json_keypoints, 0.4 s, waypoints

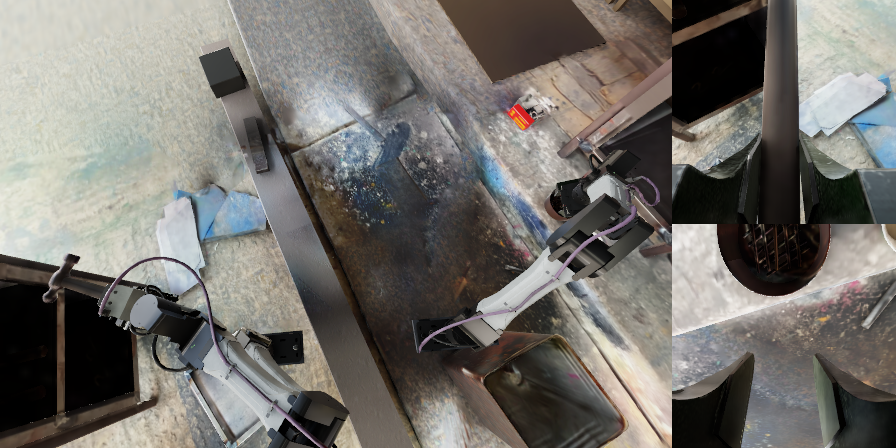R 335 -654 369, 14 -44 -89, -99 -3 -14, 48. L 126 490 528, 33 88 -34, 94 -35 -2, 28. Camera 40 44 1271, 31 -1 -95, -9 -100 -1
{"right": {"points": [318.4, -600.7, 475.9, 368.9, -652.6, 374.3, 301.3, -654.4, 364.6]}, "left": {"points": [87.1, 384.1, 568.7, 148.9, 481.5, 527.7, 103.6, 498.6, 528.5]}}

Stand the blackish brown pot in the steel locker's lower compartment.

{"right": {"points": [320.1, -626.1, 449.8, 358.5, -692.9, 351.6, 291.9, -679.9, 340.8]}, "left": {"points": [82.7, 398.0, 566.8, 113.5, 509.6, 533.6, 93.8, 513.3, 533.9]}}
